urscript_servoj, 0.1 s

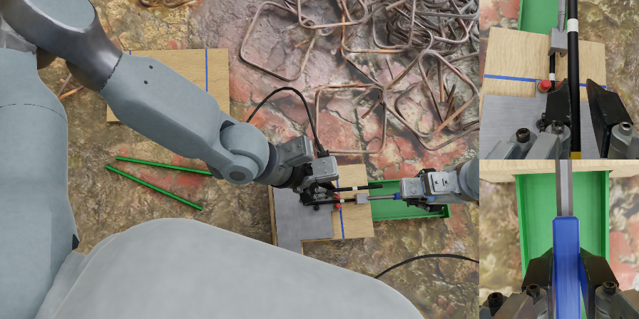R joints 19 31 -103 93 11 -3 -38, 332 -313 133, -7 17 -98, 93 37 0, 16. L joints -10 -62 95 -110 -87 9 -17, 273 -137 223, 8 -68 -73, -89 -37 26, 14. Camera 108 20 1174, 18 6 -98, 31 -95 0
servoj([0.3350, 0.5375, -1.7972, 1.6153, 0.1910, -0.0518, -0.6622]) # right
rq_move(215) # right
servoj([-0.1666, -1.0904, 1.6536, -1.9153, -1.5191, 0.1535, -0.2911]) # left
rq_move(220) # left

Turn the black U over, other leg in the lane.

rq_move(255) # right
servoj([-0.1624, -1.1056, 1.6681, -1.9549, -1.4955, 0.1596, -0.3755]) # left
